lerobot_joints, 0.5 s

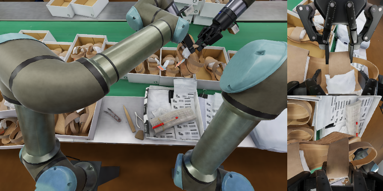R joints 71 -60 57 -48 -64 -116, 581 -240 320, -41 61 -68, -90 -12 43, 40. L joints 52 -56 64 -112 -132 -150, 572 -203 313, -28 -63 -72, -89 -12 44, 71. Camera 75 0 770, 47 3 -88, 3 -100 -1
{"right_j1.pos": 71.5, "right_j2.pos": -59.8, "right_j3.pos": 57.1, "right_j4.pos": -47.7, "right_j5.pos": -63.6, "right_j6.pos": -115.9, "right_grip.pos": 46, "left_j1.pos": 51.7, "left_j2.pos": -56.4, "left_j3.pos": 64.1, "left_j4.pos": -112.0, "left_j5.pos": -131.7, "left_j6.pos": -149.7, "left_grip.pos": 81}

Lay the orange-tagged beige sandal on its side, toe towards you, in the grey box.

{"right_j1.pos": 71.5, "right_j2.pos": -59.8, "right_j3.pos": 57.1, "right_j4.pos": -47.7, "right_j5.pos": -63.6, "right_j6.pos": -115.9, "right_grip.pos": 0, "left_j1.pos": 51.7, "left_j2.pos": -56.4, "left_j3.pos": 64.2, "left_j4.pos": -112.0, "left_j5.pos": -131.8, "left_j6.pos": -149.7, "left_grip.pos": 14}
